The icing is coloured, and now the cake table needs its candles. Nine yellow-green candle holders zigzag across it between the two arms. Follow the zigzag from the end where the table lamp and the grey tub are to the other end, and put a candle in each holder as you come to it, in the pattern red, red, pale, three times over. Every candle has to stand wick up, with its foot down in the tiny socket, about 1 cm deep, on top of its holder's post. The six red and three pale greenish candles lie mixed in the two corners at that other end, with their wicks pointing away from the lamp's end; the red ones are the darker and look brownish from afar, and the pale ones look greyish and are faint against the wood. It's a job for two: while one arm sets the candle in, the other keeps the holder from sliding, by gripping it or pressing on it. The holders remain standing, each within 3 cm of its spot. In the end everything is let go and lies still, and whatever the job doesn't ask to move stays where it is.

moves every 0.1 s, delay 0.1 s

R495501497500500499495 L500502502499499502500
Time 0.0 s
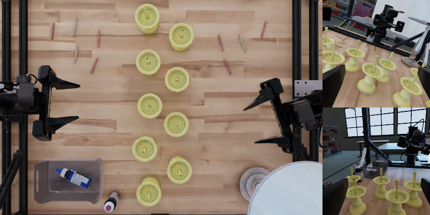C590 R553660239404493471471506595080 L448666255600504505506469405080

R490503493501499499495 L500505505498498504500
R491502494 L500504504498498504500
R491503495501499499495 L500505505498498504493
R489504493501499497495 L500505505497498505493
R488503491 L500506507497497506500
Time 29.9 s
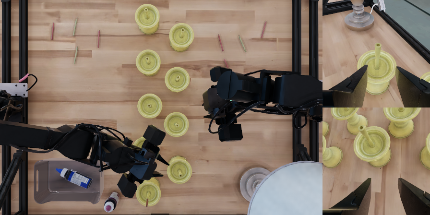C590 R530680249447582478494522597030 L504679208577549459453499412029

R507506512499506496500 L502500501
R506505511499505497500 L502500501
R507506511499506496500 L502500500501500500500
R508506511499507496500 L502500499
R507506512499507496500 L502499500
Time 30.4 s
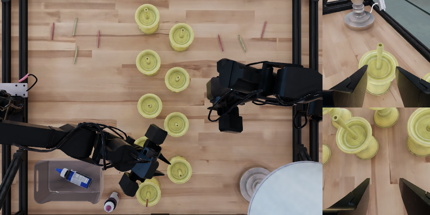C590 R533683255451585482505523597031 L505679208576550458452499412029

R507506512499506496500
R506505509499505496500
R506505509499505496500
R506506511499506496500
R507506512499507495500
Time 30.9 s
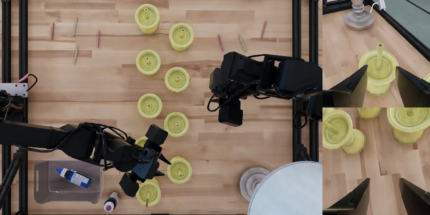C590 R537686260455588485516524596031 L505679208576550458452500412029

R507506512499507495500
R504503507500504497500
R504504507500505497500
R506505510499507496500
R507506512499508495500
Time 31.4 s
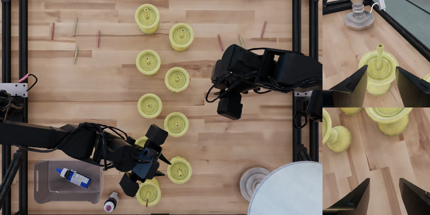C590 R540688265460591489527523593031 L505679208576550458452500412029

R506505510499507495500
R506505510499507495500
R506505511499508495500
R507506511499508495500
R505504508499506496500
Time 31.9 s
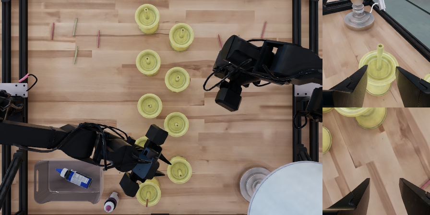C590 R543691270467594492541522588031 L505679208576550458452500412029

R505503508499507495500
R506504510499509494500
R506505511499509494500
R506505511499509494500
R506505510499510494500
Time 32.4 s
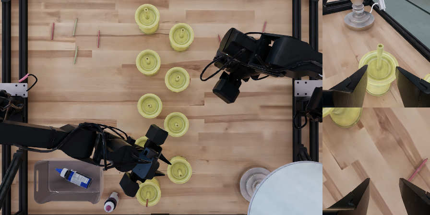C590 R547694275476597495555519581032 L505679208576550458452500412030

R506505510499509494500
R503503506499506496500
R503502505499506496500
R503502506499507495500
R504503507499508495500
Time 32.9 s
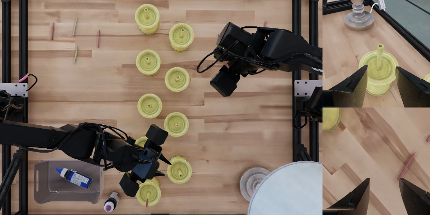C590 R549695278483599495566515573032 L505679208576550458452500412030

R503502505499506496500
R503503504499506496500
R502502505499507496500
R502502505499508495500
R502502504499507495500
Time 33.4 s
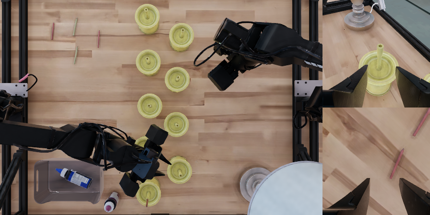C590 R551697281491599495576510565032 L505679208576550458452500412030

R502502503499506496500
R502501504500506496500
R502501504499507496500
R502501504499507496500
R502501503500505497500
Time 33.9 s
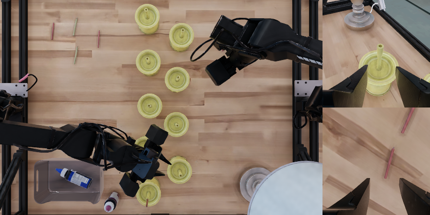C590 R552698283498600495583504556032 L505679208576550458452500412030

R502502503500504497500
R502502503499505496500
R502501504499507495500
R502501503499506496500
R502501503499505497500
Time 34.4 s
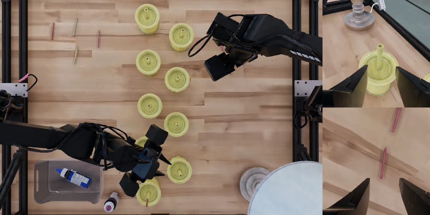C590 R553698284504600493588499547032 L505679208576550458452500412030

R501501503500505497500
R500501502500504498500
hold
hold
hold
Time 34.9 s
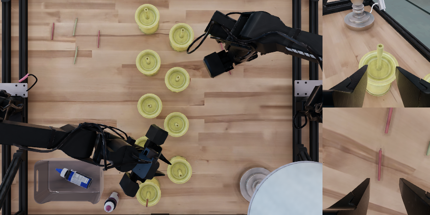C590 R554699285508599493591496542032 L505679208576550458452500412030

hold
R500502500 L503501499
R499505501 L505502497
R499509500500500500493 L507503496
R499510500500501500493 L508503496
R499510500500501500495 L508503495
R499509500500501500494 L507503495500500500494
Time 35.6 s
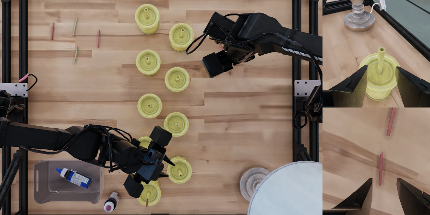C590 R553702286507599493591496542026 L508681207576550459452500412030

R499509500500501500494 L506503496500500501494
R500508500 L506503497
R500506500 L505502497
R499505499 L504503497
R499506499500501500500 L504502498
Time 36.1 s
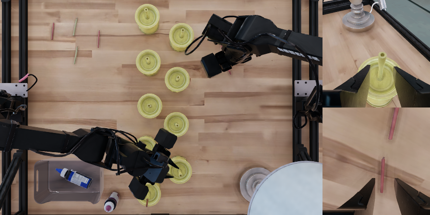C590 R553706286507600493591496541020 L511682205576550459452500412024

R500506500 L504502498
R500505500 L504502498
R500503500 L503502499
R500504500 L503501498
R500505500 L503503498
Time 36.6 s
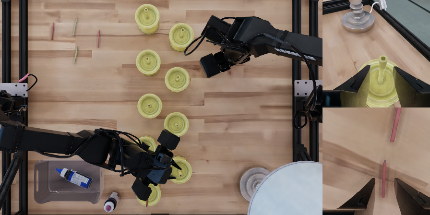C590 R553708286507600493591496540020 L513683205576550459452500412024

R500505499 L503503498
R501504500 L502502498
R501504500499501499495 L503502498
R501505500499501499495 L504502498
R500504499 L503502498
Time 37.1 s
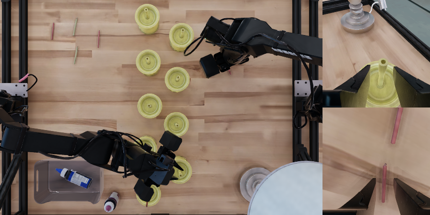C590 R553710286508599493592496540018 L514684204576550459452500412024

R500503499 L502502499
R500502500 L501501499
R500502500500500500495 L501501499500500500491
R500501500500500500495 L501501500500500500491
R500501499500500500485 L501500500499500500486
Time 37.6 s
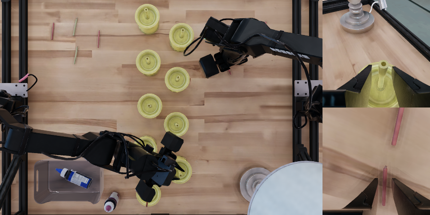C590 R553711286508599493592496540013 L515685203576550459452500412019

R500501499500500500488 L500500500499500500491
hold
hold
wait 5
R500494499500499501498
R499488498
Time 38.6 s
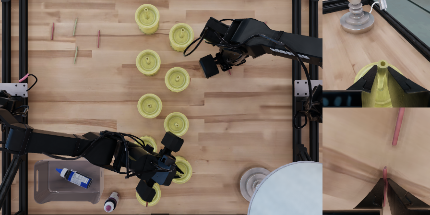C590 R553711286507599493592496540003 L515685203576550459452500412009

R499490498
R497491496501498503498
R496489494502496505498
R496487492502495506498
R497489493502496505498
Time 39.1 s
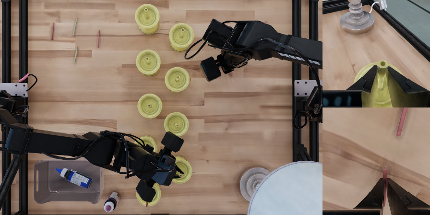C590 R552706283503600494590500543003 L515685203576550458452500412009

R495492491502495505498
R494493489503494506498
R493493488503494508498
R494493488503494508498
R496494493502496505498
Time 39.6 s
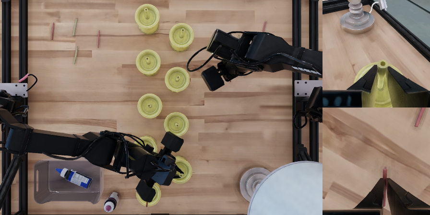C590 R549702278493600498586507551003 L515685203576550458452500412009

R496495492502496505498
R495494490502494506498
R494493488502493507498
R494493488503493508498
R496495492502496505498
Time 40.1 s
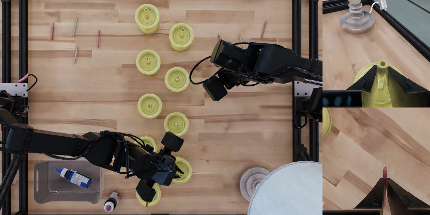C590 R547700273483599500579514560003 L515685203576550458452500412009

R496495492502496505498
R494494490502495506498
R494493488503494507498
R494493488503493508498
R496495493502496505498
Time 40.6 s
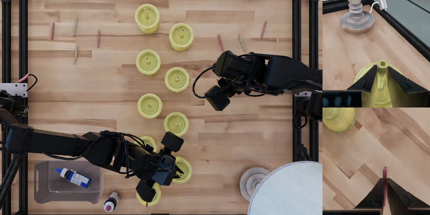C590 R545697268473596502572519567002 L515685203576550458452500412009

R496495492502496505498
R495493490502495506498
R494492487502493508498
R494492488502494508498
R496495492502496505498
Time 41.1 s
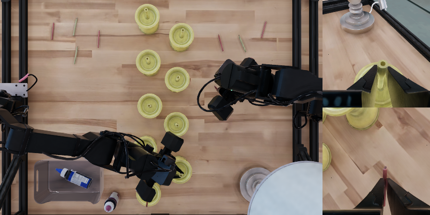C590 R542695263463593502563524574002 L515685203576550458452500412009

R495495492502496505498
R495494490502495506498
R494492488503493508498
R494492488503493508498
R496495492502496505498
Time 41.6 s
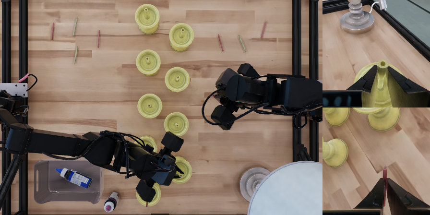C590 R540692258453588501553527580002 L515685203576550458452500412009

R496495492502496505498
R495493490502495506498
R494492488503494508498
R494492488503494508498
R496495492502496505498
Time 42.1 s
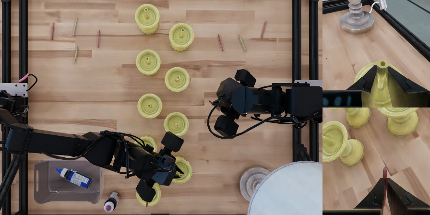C590 R537689253444583500542529586002 L515685203576550458452500412009

R496494492502496505498
R495493490502494506498
R494492488503493508498
R494492487503493508498
R496495492502496505498
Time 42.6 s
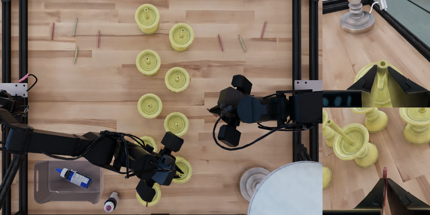C590 R535687248436576497531530590002 L515685203576550458452500412009

R496495492502496505498
R495493491502495506498
R494492487503494507498
R494492487503494508500
R496495492502496506500
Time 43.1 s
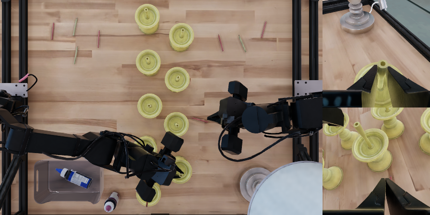C590 R532684242429570493519529594000 L515685203576550458452500412009

R496495492502496505500
R500500500500500500500
R500500500500500500500
hold
R499498499
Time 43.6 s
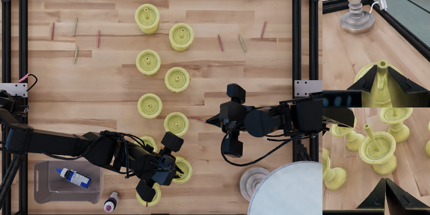C590 R532683240426567492515528595000 L515685203576550458452500412009

hold
hold
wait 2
R499502500501500499514
R499505500501501497507
R499510500502501494507
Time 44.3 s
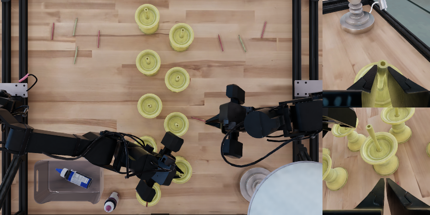C590 R531684240427567492515527595005 L515685203576550458452500412009

R499513501503502493500
R499510501502501494500
R499509501502501495506
R499509500503502494506
R500510500503502494500
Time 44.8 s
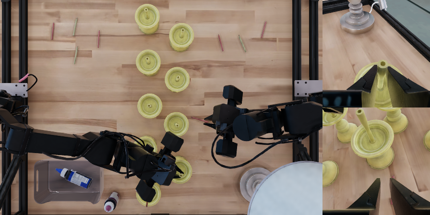C590 R531689240434575497519521596011 L515685203576550458452500412009

R499506501502501496500
R499506501502501496506
R499506501502501495506
R500507500502501494500
R500506500502501495500
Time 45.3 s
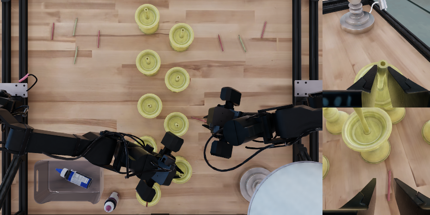C590 R531693241441581501522515596018 L515685203576550458452500412009

R499505501502502495506
R499505500502501495506
R499505501502501495500
R500505500502501496500
R500503500501501497500
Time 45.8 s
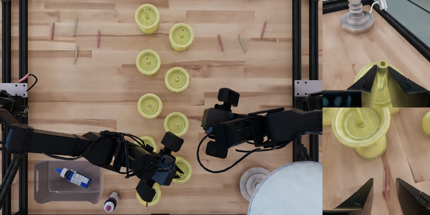C590 R531696241449586505525510596024 L515685203576550458452500412009

R500503500502501496505
R499504500502501494505
R499504501502501494500
R500504501502501495500
R500504500503502495500
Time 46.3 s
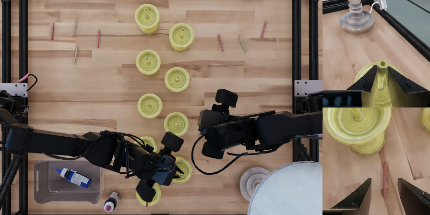C590 R531698241456590508527504596028 L515685203576550458452500412009

R500504500503502493500
R499503501502502494500
R500502501502501496500
R500501500502501497500
hold
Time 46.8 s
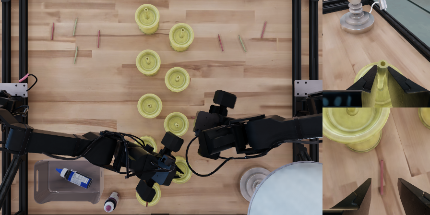C590 R532700241465593513529498596028 L515685203576550458452500412009

hold
hold
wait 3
R499503500
R499506500
R501509500500500499493
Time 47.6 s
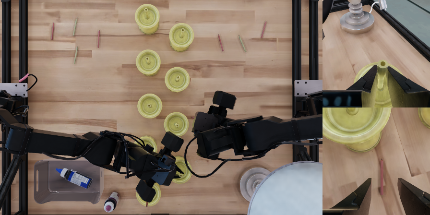C590 R531700241466593514530497595028 L515685203576550458452500412009

R501509500500500499493
R500508500500501500495
R501507500
R501507500
R500506500
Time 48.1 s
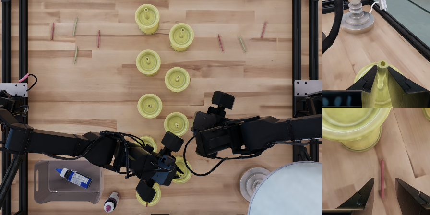C590 R531704241466593514531496595022 L515685203576550458452500412009

R501506500
R501506500
R501505500
R501505500500500500495
R501505500500500500495
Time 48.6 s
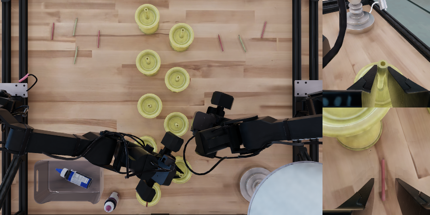C590 R531706241466593514531496595021 L515685203576550458452500412009

R500505500
R501505500
R500505500
R501506500
R501505500
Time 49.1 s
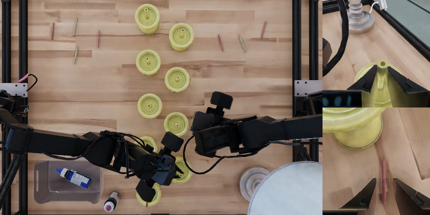C590 R531709241466593514531497595018 L515685203576550458452500412009

R501504500
R501503500
R501503500500500499493
R501502500500500499493
R501501500500500500484
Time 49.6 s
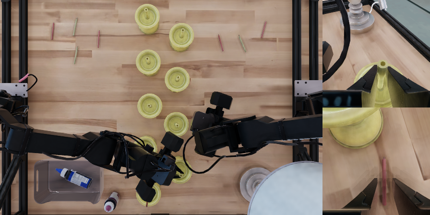C590 R531710241466593514531496595014 L515685203576550458452500412009

R501501500500500500488
hold
hold
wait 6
R500500500500500500514
R500500500500500500513
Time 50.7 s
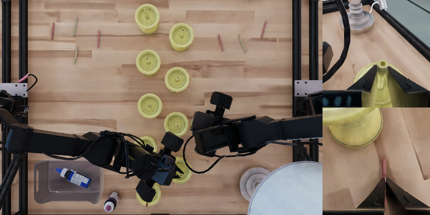C590 R531710241466593514531496595001 L515685203576550458452500412009

R500501500500500500510
hold
R500501500
R500502500
R500502500
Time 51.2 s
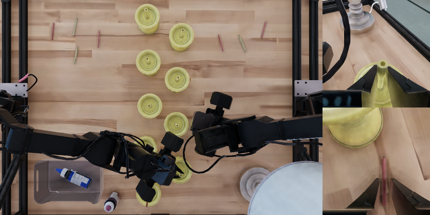C590 R531710241466593514531496595012 L515685203576550458452500412009

R500501500
R500501500
hold
R500501500500500500488
R500500500500500500488
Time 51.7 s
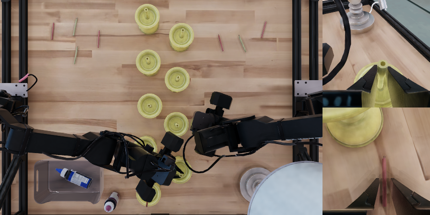C590 R531711241466593514531496595008 L515685203576550458452500412009

R500500500500500500495
hold
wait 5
R505499500500501500498
R510497500500502500498
R514497500500504500498
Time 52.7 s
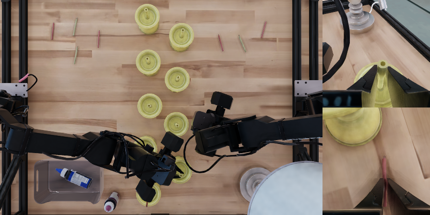C590 R533711241466593515532496595003 L515685203576550458452500412009

R515498500500505500498
R516500500500506499498
R512500500500505500498
R512500501499506500498
R514500501500506500498
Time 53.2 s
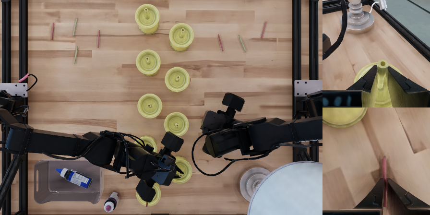C590 R539710241468593518540496592003 L515685203576550458452500412009

R515500500500507500498
R510500500500505500498
R510501500500505500498
R512502500500505500498
R510502500500503500498
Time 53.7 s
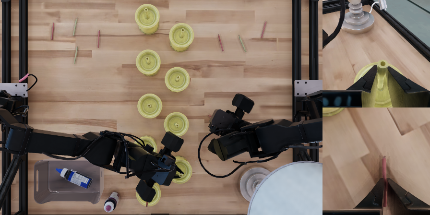C590 R545710241469593521548496587003 L515685203576550458452500412009

R505502500
R504503500
R503502500500500500514
R501500500500500500507
R500500500500500499510
